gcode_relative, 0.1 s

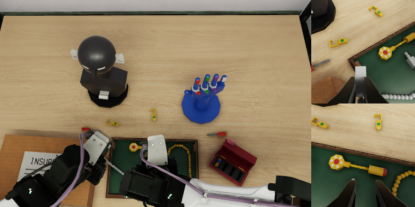R 197 -2 71, 71 14 -69, 19 -98 -1, 22. L 205 136 92, 61 -41 -68, -56 -83 0, 11. Camera 6 -1 871, 40 -1 -92, -1 -100 1

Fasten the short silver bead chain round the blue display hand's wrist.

T1 G91 G1 X-0.4 Y1.4 Z-1.5 A-0.1 B0.0 C-1.0 S22.0
T2 G91 G1 X0.0 Y0.7 Z0.6 A0.0 B0.1 C-1.1 S0.0
